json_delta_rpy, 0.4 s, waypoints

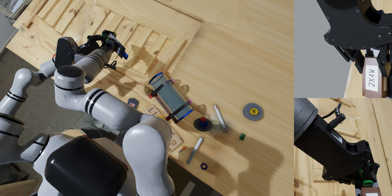R 392 235 239, 60 35 -71, 78 -7 62, 30. L 409 295 215, 91 -39 -16, -27 -23 -93, 18. Camera 228 -95 763, 11 19 -97, 54 -84 -10

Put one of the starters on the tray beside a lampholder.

{"right": {"position": {"x": -0.1, "y": 0.1, "z": 0.1}, "rotation": {"roll": 0.0, "pitch": -0.1, "yaw": 0.1}, "grip": 0.00}, "left": {"position": {"x": 2.0, "y": 5.5, "z": -1.2}, "rotation": {"roll": -0.3, "pitch": 0.0, "yaw": 0.1}, "grip": 0.00}}
